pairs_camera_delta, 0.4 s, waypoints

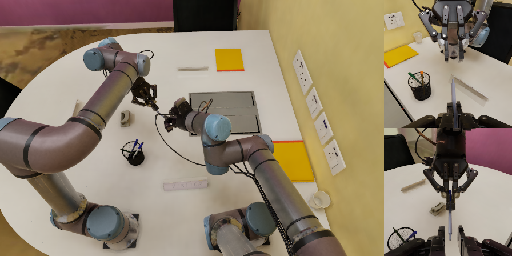R -91 -46 921, -57 -15 81, 69 -62 37, 20. L -159 -86 984, 56 78 27, -70 62 -36, 6. Camera 1080, -2 -53 -85

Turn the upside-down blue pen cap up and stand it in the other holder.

R: position x=+4 y=-1 z=-9 rotation rx=+0.2 ry=+0.0 rz=+0.0 grip=+1 | L: grip=-6
